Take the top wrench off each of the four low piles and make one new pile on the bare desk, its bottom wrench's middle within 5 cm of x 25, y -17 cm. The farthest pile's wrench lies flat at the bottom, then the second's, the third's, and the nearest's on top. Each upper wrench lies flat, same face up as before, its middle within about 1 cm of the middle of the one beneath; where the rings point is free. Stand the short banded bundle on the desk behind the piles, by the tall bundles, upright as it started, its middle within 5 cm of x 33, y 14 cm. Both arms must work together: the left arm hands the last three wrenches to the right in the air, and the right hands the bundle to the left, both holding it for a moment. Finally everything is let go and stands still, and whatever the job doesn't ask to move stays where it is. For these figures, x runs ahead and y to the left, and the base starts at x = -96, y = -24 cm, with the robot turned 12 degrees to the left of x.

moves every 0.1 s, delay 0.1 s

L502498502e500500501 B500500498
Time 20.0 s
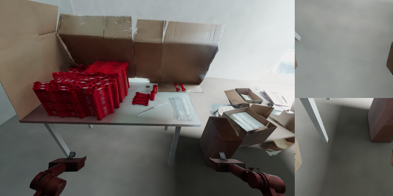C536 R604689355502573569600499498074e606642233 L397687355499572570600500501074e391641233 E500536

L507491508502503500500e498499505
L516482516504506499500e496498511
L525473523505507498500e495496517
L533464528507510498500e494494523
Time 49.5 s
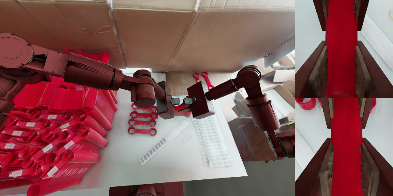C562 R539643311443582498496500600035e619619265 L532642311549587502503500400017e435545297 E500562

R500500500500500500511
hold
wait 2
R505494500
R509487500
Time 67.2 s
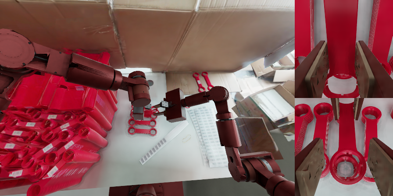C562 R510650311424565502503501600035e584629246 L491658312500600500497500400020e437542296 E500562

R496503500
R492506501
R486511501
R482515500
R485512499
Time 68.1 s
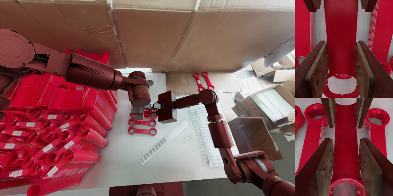C562 R502656312423564503503500600019e580629245 L491658312500600500496500400020e437542296 E500562

R500500500500500500481
R500500500500500500481
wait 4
L500500499500500500514
L500500500500500500513
L500500500500500500505
hold
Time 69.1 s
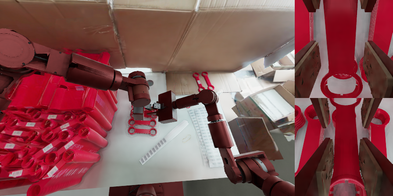C562 R502656312423564503503500600019e580629245 L491658312500600500497500400033e437541296 E500562

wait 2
L500494500
L500489500
R507500501 L499487493
R513500502500499500490 L497486486e490491503
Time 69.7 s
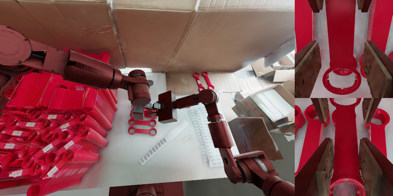C562 R502656312423564502503500600019e582629246 L491654311499600500497500400033e436539296 E500562

R529501505500497500490 L495493478e489494503
R542502506500496501490 L494500472
R553502508500496501490 L496511480
R561502510500496500490 L498521493
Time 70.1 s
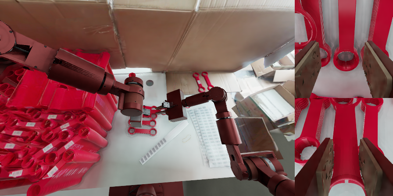C562 R519657314423563498497500600019e590629249 L489654301500600500497500400033e434537296 E500562

R564503510500496500490 L499519496e497522504
R563502510500496500490 L500514498e493522505
R553506509500497500490 L500508500
R543510507500497500490 L500502500
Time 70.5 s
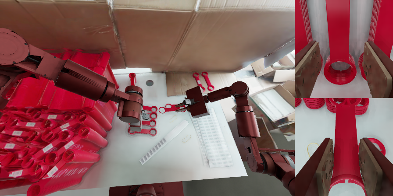C562 R545658319423563494491499600019e603627253 L489660300500600500496500400033e433543297 E500562

R525512504
R509513502 Le493510503
R503508500 Le493510503
hold
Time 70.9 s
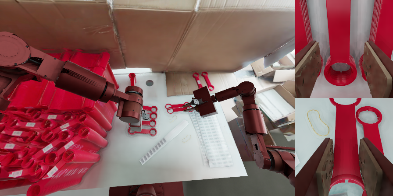C562 R551663320423563492489499599019e608626255 L489660300500600500496500400033e432545298 E500562

hold
hold
hold
R499501508 L499507501
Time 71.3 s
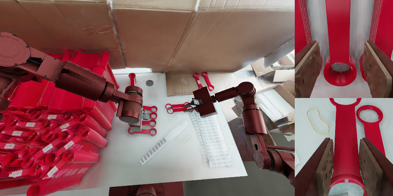C562 R551663320423563492489500599019e608625257 L489661300500600500496500400033e432546298 E500562

R498502515500501499490 L497514503501499500500
R498504520 L497514502
R497507522 L499512501e495518501
R498508513 L500507500500499500493e493517502
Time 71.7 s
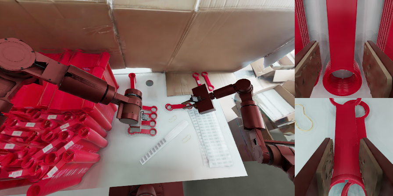C562 R550665327423564492490500599019e607623260 L488666301500600501497501400033e432549298 E500562

R499510504 L500502499499499500493
R500507501
hold
hold
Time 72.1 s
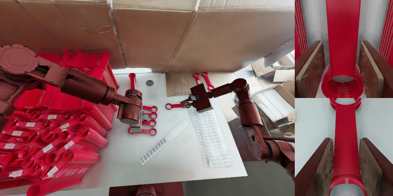C562 R550668329423564492490500599019e606622263 L488666301500600500498500400026e430552298 E500562

hold
hold
R500499500500501499515 L500500500500500500473
R500500500500501499515 L500500500500500500473
R500501500500500500506 L500500500500500500481
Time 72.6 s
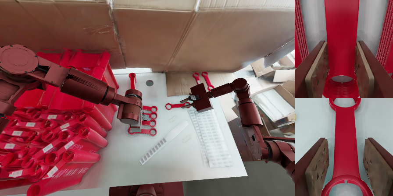C562 R550667329424564493491499600035e606622263 L488666301500600500498500400019e430552298 E500562

L500500500500500500481
L500500500500500500481
hold
R501493500 L500495500
R503486500 L500491500
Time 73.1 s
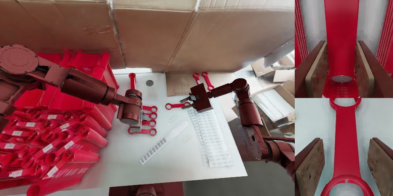C562 R550667329424564493491500600035e607622263 L488666301500600500498500400019e430551298 E500562

R502478498 L504483501
R500472497 L507477500
R485479488500501500500 L508483501e498500500
R471487480500502500500 L509492500e500507500
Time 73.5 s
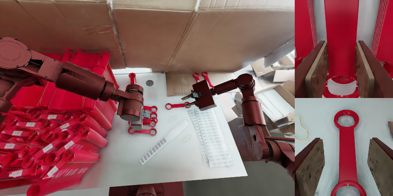C562 R549657327424564494492500600035e605623260 L491658301500600500498500400019e430549298 E500562

R459491472500503500500 L505497499
R451491468500504500500
R448490466500503500500
R447490466500503501500
